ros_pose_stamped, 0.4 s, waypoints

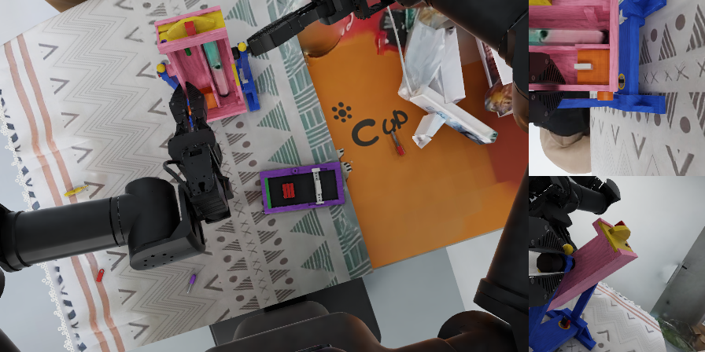R 494 -118 188, -18 97 -15, 50 -4 -86, 24. L 466 33 139, 87 -4 -49, 5 100 0, 7. Camera 271 -55 808, -1 -1 -100, -31 -95 1
right_pose: {position: {x: 0.4936, y: -0.1184, z: 0.1878}, orientation: {x: -0.713, y: -0.257, z: -0.108, w: 0.644}}
right_gripper: {position: 0.0239}
left_pose: {position: {x: 0.4655, y: 0.0333, z: 0.1394}, orientation: {x: 0.022, y: 0.863, z: -0.013, w: 0.504}}
left_gripper: {position: 0.0072}

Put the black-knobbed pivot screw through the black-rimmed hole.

right_pose: {position: {x: 0.4942, y: -0.1174, z: 0.1872}, orientation: {x: -0.715, y: -0.155, z: -0.001, w: 0.682}}
right_gripper: {position: 0.0000}
left_pose: {position: {x: 0.4653, y: 0.0330, z: 0.1395}, orientation: {x: 0.022, y: 0.863, z: -0.013, w: 0.504}}
left_gripper: {position: 0.0000}
